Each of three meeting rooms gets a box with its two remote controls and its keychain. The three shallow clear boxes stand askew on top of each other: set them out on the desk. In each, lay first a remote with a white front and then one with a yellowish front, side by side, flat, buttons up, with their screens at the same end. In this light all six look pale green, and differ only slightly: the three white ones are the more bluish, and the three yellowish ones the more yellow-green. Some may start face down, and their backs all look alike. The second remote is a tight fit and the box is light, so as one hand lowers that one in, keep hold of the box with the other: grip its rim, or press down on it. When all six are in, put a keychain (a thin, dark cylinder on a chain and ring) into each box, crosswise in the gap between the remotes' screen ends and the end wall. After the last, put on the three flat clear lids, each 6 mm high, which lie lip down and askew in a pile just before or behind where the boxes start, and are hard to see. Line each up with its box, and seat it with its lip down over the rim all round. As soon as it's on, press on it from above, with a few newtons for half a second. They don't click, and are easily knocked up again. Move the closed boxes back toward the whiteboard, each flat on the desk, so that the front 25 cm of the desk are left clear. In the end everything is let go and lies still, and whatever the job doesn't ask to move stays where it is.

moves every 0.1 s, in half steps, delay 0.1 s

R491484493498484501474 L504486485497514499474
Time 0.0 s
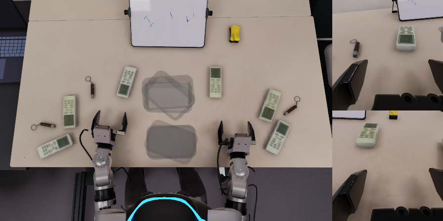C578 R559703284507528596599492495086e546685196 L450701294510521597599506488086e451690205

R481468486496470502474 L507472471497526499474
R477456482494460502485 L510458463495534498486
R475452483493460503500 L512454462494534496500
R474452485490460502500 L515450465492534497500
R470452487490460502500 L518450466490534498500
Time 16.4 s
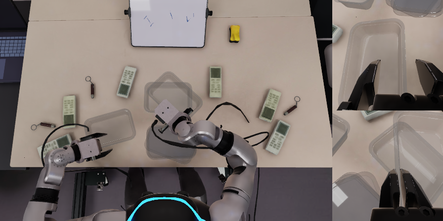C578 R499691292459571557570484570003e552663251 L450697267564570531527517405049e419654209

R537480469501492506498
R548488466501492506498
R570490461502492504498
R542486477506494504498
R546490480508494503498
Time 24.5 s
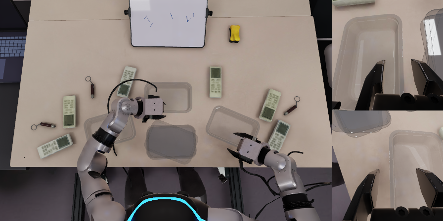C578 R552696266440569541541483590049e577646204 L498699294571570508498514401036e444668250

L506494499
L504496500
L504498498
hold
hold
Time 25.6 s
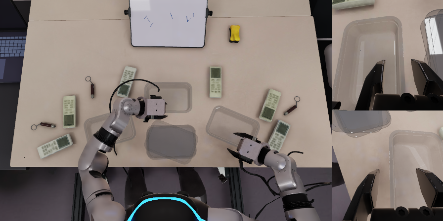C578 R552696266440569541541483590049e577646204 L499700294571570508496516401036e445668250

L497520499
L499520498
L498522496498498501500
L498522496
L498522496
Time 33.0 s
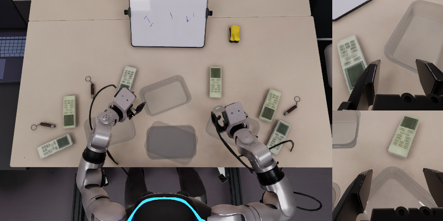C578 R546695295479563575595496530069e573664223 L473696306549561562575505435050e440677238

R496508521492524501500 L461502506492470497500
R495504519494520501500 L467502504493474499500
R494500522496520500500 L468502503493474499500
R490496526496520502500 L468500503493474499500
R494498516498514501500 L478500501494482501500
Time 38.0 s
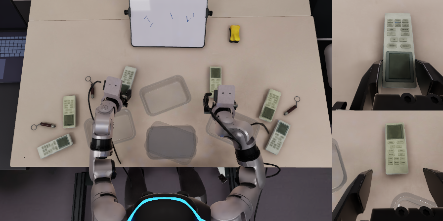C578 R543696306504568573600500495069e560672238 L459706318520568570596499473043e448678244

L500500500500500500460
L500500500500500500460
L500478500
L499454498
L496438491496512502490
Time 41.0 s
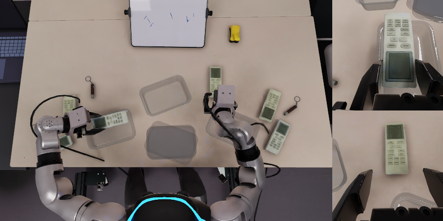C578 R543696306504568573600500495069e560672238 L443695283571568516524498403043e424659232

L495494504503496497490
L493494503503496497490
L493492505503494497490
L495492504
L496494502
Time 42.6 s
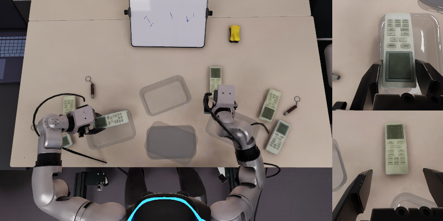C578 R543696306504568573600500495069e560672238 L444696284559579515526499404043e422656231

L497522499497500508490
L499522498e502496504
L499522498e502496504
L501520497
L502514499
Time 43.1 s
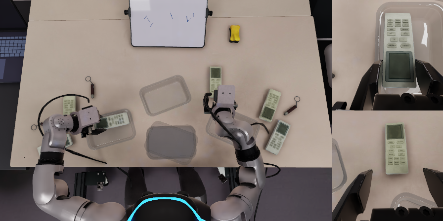C578 R543696306504568573600500495069e560672238 L443700283555582514526499404043e423655232

L502508499
L502506499
hold
L502504499
hold
hold
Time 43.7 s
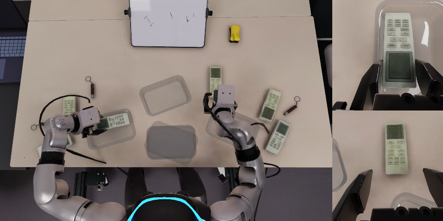C578 R543696306504568573600500495069e560672238 L444702283555582514526498404043e423656232

hold
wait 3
L498500501500500500514
L498500501500500500510
L500500500500500500508
hold
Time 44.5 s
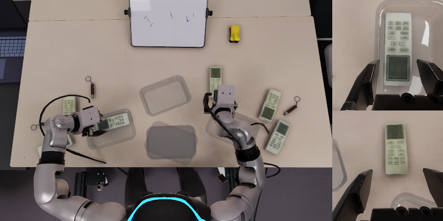C578 R543696306504568573600500495069e560672238 L444702283555582514526499404053e423656232

hold
hold
L499480498
L499458498
L500448511499488498500
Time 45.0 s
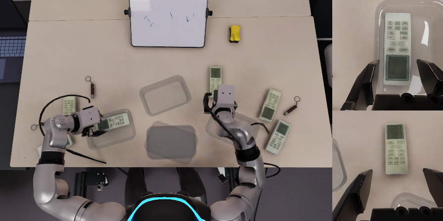C578 R543696306504568573600500495069e560672238 L443700283555583513526498404053e423655232

L506450524498476496500
L504470529496464495500
L500484530496458495500
L498496525498454494500
L499498522498454494500
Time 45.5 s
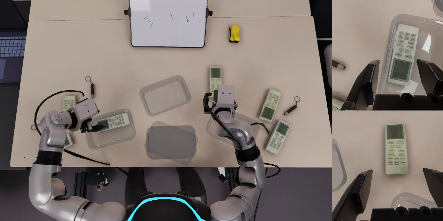C578 R543696306504568573600500495069e560672238 L444694288552583522546495411053e422652232

L498502516499454494500
L493504514499454494500
L492504508499454494500
L490500507502454495500
L488498498504456494500
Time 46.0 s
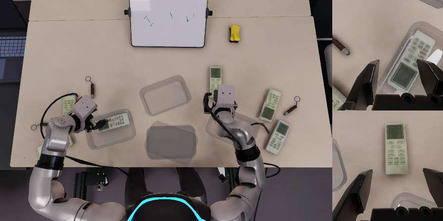C578 R543696306504568573600500495069e560672238 L442696290544582538573493432053e421653230

L488496497506456493500
L484492494508456492500
L485490491508456492500
L481488486508456492500
L482482488512456493500
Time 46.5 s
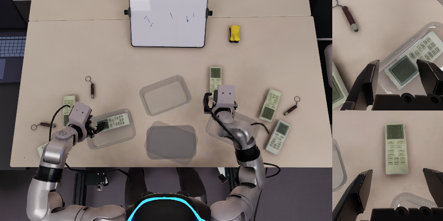C578 R543696306504568573600500495069e560672238 L438698287531580552591491460053e420655222

L480484485512456493500
L479484483512456493500
L477482482512456493500
L476480480514458492500
L478482479513460494500
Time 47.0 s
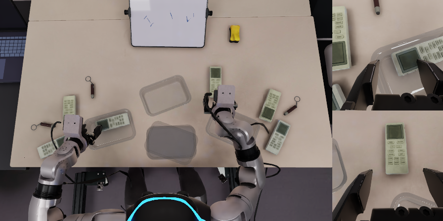C578 R543696306504568573600500495069e560672238 L433698282514576563599487493053e420659212

L479484481511466495500
L485486485509472496500
L489492490506482498500
L492494491504486498500
L490496487504484498500
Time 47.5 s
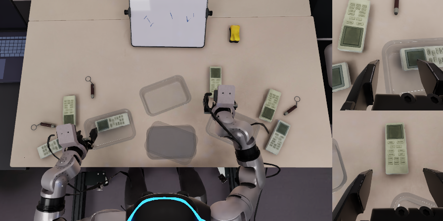C578 R543696306504568573600500495069e560672238 L430696278502572569598485513053e422663204

L488498483503482497500
L489498485503482497500
R500498500 L489498485503482497500
L493498488502488499500
L497498493
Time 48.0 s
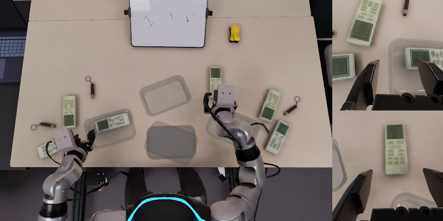C578 R543696306504568573600500495069e560672238 L428696276495571571595483525053e423665201

L498500496e504508498
L498502496
L498502496
L498502494
L498502496
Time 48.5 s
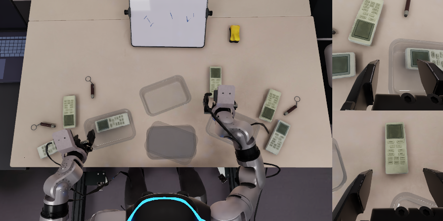C578 R543696306504568573600500495069e560672238 L428696275494570571595482526053e424666201

hold
hold
hold
R500510511 L500510500499500498469
R502520519 L500518500499500498470
R507530525 L498524501500500500483
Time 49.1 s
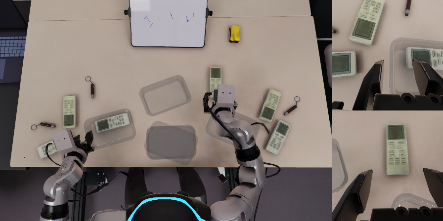C578 R543696307503568574600501495069e560672239 L427696275494570571595482526032e424666200

R504534524 L499526503
R504532524 L499524503
R502528521 L501522502
R503524518 L501518502
R502518510 L502512504
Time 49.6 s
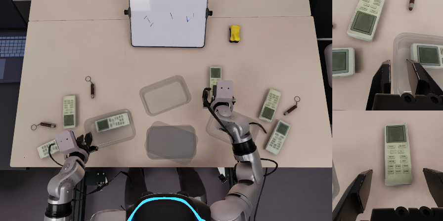C578 R543702312503568573600501495069e558672241 L427701275493570571595482527023e425668200

R504516509 L502510504
R502514510 L503512503
R501516513 L503512501
R500516511 L503512501
R502514510 L501510502
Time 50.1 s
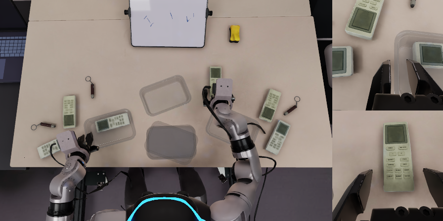C578 R544704314504568573600501494069e557671242 L427703275493570571595483527023e426669200

R501508506 L503508501
R499504503 L503504501
L503504503
L503502503
L503502501
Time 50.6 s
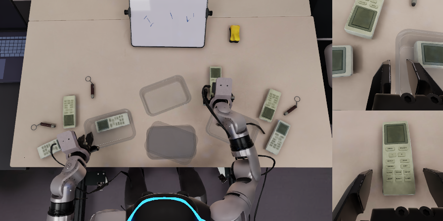C578 R544706315504568573600501494069e556671243 L427704275493570571595483527023e426670200

hold
hold
hold
hold
R500500500500500500460 L500502500500500500477
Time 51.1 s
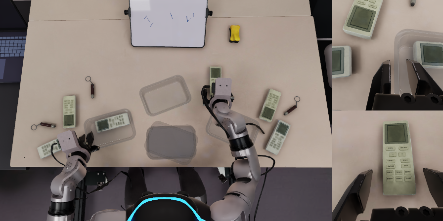C578 R544706315504568573600500494069e556671243 L427704276494570571595482526023e426670200

R500500500500500500460 L500502500500500500477
R500500500500500500460 L500502500500500500491
R500500500500500500460
R500500500500500500460
R500500500500500500460
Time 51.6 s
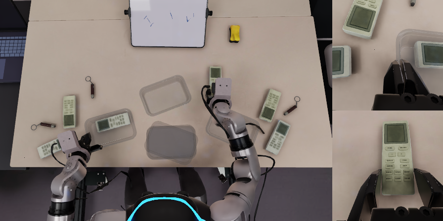C578 R544706315504568573600500494043e556671243 L427704276494570571595482526002e426670200

R500478500
R500456500
R478440494501486502490
R462438488502474504490
R443456479502462504490
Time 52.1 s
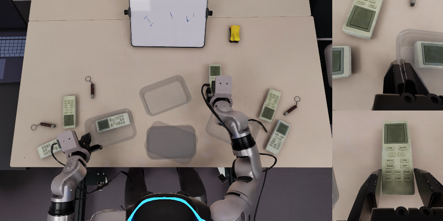C578 R542700315501568573600499499043e557670244 L427704276494570571595482526002e426670200

R435470476502458504490
R430480474501456502490
R428488470498454501490
R428492470498454501490
R430494469498454501490
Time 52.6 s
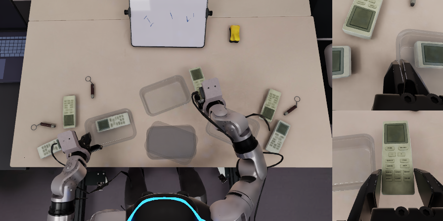C578 R528694309477568570595501530043e559667245 L427704276494570571595482526002e426670200

R433496470500456500490
R434498470502456499490
R432498468502456499490
R433498470502456499490
R433498470501456502490
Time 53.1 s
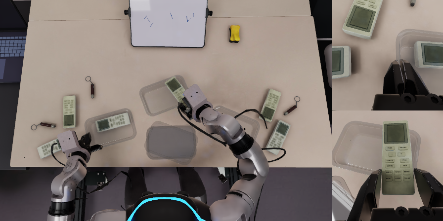C578 R512694302455568557579501561043e559664247 L427704276494570571595482526002e426670200

R433498470501458502490
R432498468501458502490
R430498469501458502490
R429498467501456502490
R432500468500456500490
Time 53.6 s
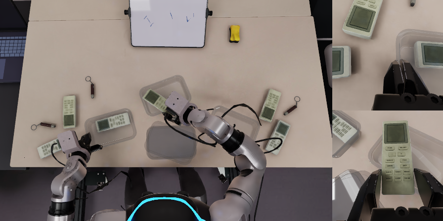C578 R497694295437568539554502584043e556662251 L427704276494570571595482526002e426670200

R434502470500458500490
R434500470500458500490
R436500469501458502490
R436500469501458502490
R434498470501458502490
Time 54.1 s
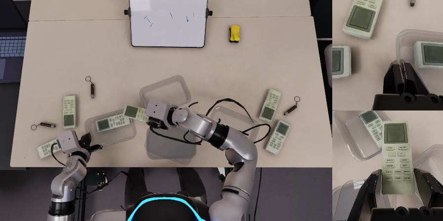C578 R481694287428568515522502597043e548658256 L427704276494570571595482526002e426670200

R434496470503458501490
R461498484502476499490
R468500488500478500490
R465498485501478502490
R459494485501476502490
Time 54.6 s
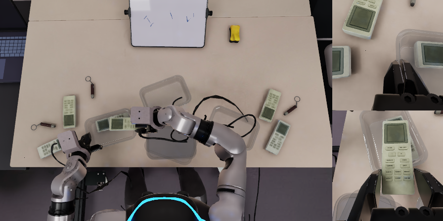C578 R470694281427568496496502600043e540656260 L427704276494570571595482526002e426670200

R475494493501486502490
R481494495501488502490
R482496495501488502490
R478494494501488502490
R481494497501490502490
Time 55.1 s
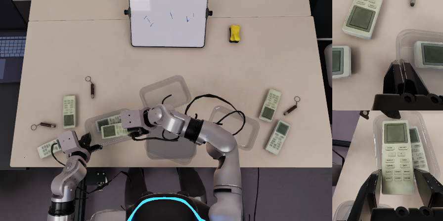C578 R464694278428568486482502598043e534655261 L427704276494570571595482526002e426670200

R483494496501492502490
R483494496501492502490
R483492496499492503490
R485492500499492503490
R490494502
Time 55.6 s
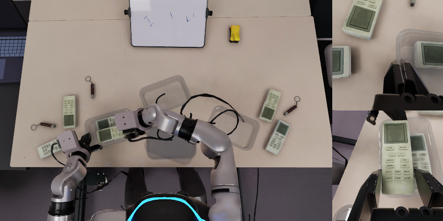C578 R461693276429568480475502597043e530654261 L427704276494570571595482526002e426670200

R495494504
R497494503
R496494502
R497494503
R497494503
R497494503
R496494502
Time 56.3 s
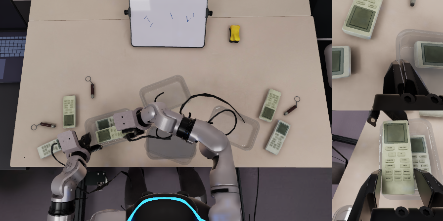C578 R460693276430568479473502596043e529654261 L427704276494570571595482526002e426670200

R498496501
hold
hold
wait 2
R497508497505500487490
R493514494509498474490
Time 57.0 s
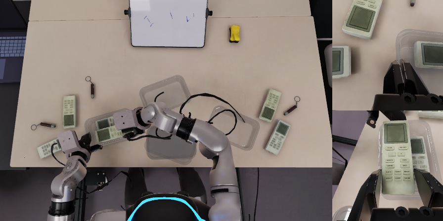C578 R460693276429568479473502596043e529654261 L427704276494570571595482526002e426670200

R495526493511498469490
R503536497509500470490
R508538503505502481490
R508532508503502488490
R508522508502502495490
